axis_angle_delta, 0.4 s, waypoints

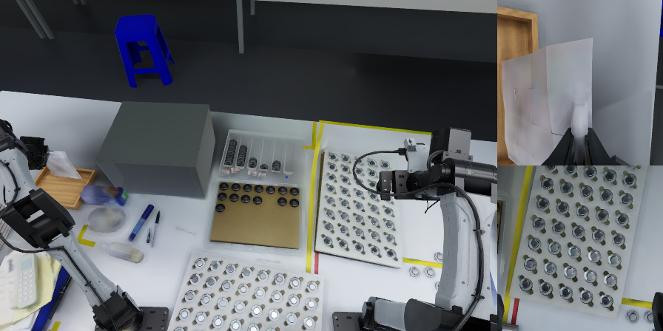R 279 -374 305, 45 2 -89, 2 -100 -1, 98. L 486 712 167, 62 21 -76, 79 -9 61, 8. Camera -102 -20 943, 57 3 -82, 3 -100 -2

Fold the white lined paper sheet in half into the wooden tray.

left position: -2.8 0.1 -2.8; rotation: -0.03 0.93 -0.36 1.7; gripper: 0.0
